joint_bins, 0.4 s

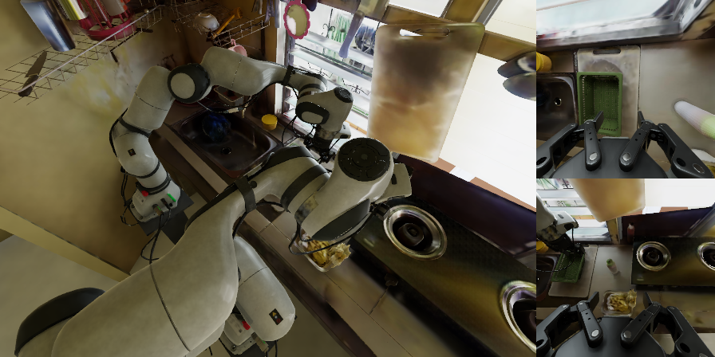R joints -6 -63 -6 -160 0 124 -10, 349 -384 543, 48 0 -88, 0 -100 0, 89. L joints -12 43 -40 -77 35 104 -56, 562 -97 330, 4 16 -99, 0 -99 -16, 72. Camera -60 -446 1089, 42 43 -80, 72 -70 0

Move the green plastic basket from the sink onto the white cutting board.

128 128 128 128 128 128 128 255 125 127 133 128 125 129 130 204
